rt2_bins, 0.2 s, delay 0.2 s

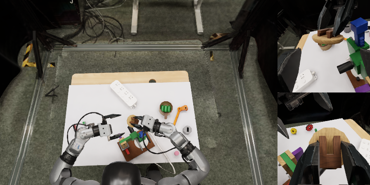R 297 -21 285, 34 90 -28, 94 -34 4, 28. L 281 43 293, 29 -91 -28, -92 -19 -35, 79. Camera 65 -42 1196, 38 0 -92, -3 -100 -1

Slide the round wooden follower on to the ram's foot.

0 126 132 129 127 127 131 255 128 128 128 128 128 128 0
